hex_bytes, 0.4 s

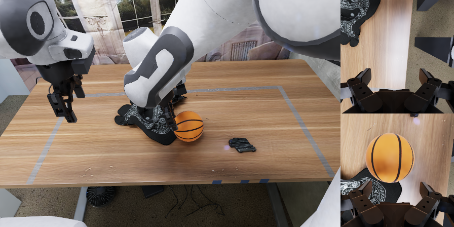R -5 556 514, 27 96 1, 13 -3 -99, 85. L -254 382 402, 0 100 0, 6 0 -100, 85. Camera 678, -2 72 70, 100 3 0

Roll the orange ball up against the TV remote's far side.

7B57FD8DC7F080C7FA016800800800800800800016
